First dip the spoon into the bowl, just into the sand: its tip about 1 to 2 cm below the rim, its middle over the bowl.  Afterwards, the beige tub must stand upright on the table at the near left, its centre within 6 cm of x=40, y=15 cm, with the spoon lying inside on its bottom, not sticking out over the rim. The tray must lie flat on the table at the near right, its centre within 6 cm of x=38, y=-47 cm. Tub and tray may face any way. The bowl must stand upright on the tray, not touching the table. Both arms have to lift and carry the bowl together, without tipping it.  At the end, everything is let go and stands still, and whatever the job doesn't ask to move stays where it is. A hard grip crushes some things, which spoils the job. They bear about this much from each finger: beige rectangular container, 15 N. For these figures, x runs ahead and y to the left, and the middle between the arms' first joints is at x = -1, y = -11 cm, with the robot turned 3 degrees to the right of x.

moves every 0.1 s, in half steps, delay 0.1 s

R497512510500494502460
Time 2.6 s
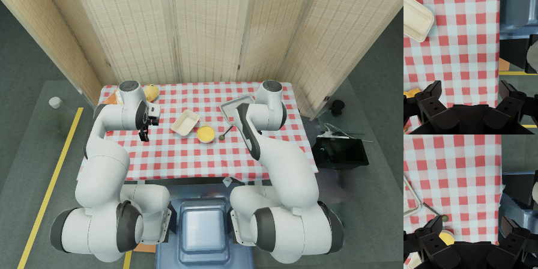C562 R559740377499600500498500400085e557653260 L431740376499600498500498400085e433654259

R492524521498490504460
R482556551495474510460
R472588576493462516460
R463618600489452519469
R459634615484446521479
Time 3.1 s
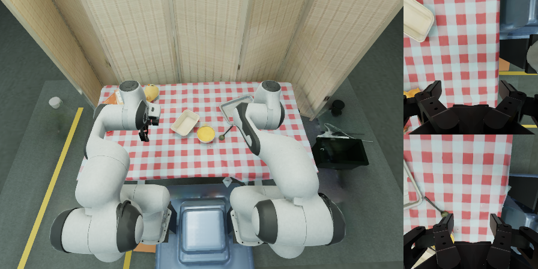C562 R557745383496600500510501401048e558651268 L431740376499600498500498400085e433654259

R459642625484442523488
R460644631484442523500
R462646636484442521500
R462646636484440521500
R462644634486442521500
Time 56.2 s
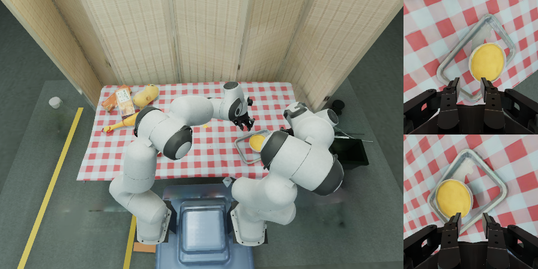C562 R604776385465593514586538464032e566647302 L558776403534593486586463464032e465664335

L504502500
hold
hold
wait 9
L504500502
L504498502
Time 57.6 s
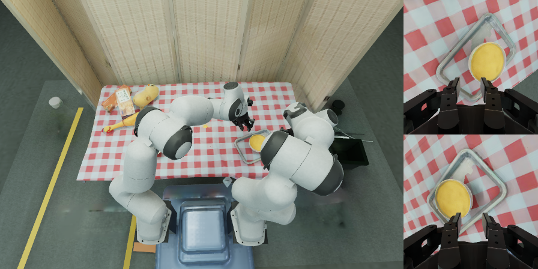C562 R604776385466593515586537464032e566647302 L559776403534593485586463464032e465664335

L504498502
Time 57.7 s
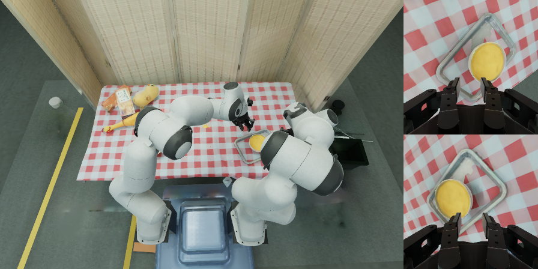C562 R604776385466593515586537464032e566647302 L559776403534593485586463464032e465664335

done
